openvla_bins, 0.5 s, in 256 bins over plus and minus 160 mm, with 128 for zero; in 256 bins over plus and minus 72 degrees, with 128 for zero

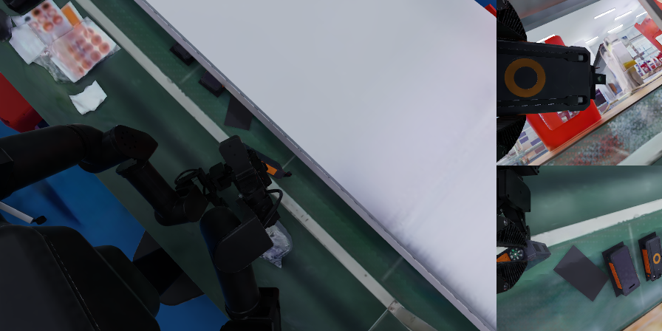R -12 -25 737, -14 -42 90, 89 -46 -7, 16. L 28 -24 812, 89 -45 -6, -14 -41 90, 85. Camera 944, 0 -14 -99

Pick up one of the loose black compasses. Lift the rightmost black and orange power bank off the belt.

127 124 136 128 128 128 0 128 128 128 128 128 128 104
